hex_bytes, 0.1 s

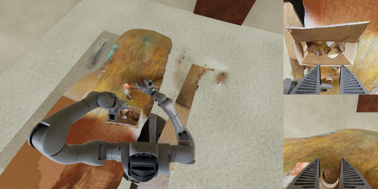R -12 1186 858, -49 36 79, 85 -1 53, 57. L -121 1050 526, 14 92 36, -97 4 25, 55. Camera 1259, 1 86 51, 100 -1 0

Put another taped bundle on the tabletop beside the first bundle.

80080080080080080087E7F77FE807800800800882
